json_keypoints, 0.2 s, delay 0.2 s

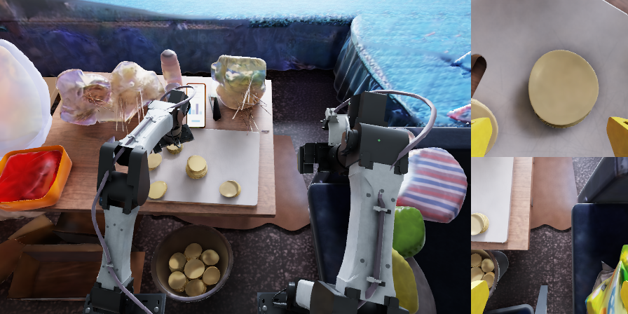R 272 -276 326, 45 -2 -89, -1 -100 2, 94. L 517 155 66, 28 19 -94, 46 -89 -4, 84. Camera -85 -40 880, 56 -3 -83, -1 -100 3
{"right": {"points": [217.4, -273.5, 433.1, 272.3, -218.7, 325.3, 271.5, -332.7, 327.1]}, "left": {"points": [483.4, 131.9, 179.3, 541.3, 108.5, 64.4, 493.6, 200.7, 68.6]}}

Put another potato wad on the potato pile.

{"right": {"points": [217.4, -273.5, 433.2, 272.4, -218.7, 325.4, 271.6, -332.7, 327.3]}, "left": {"points": [487.2, 129.4, 188.7, 545.5, 100.2, 75.3, 501.1, 194.4, 76.1]}}
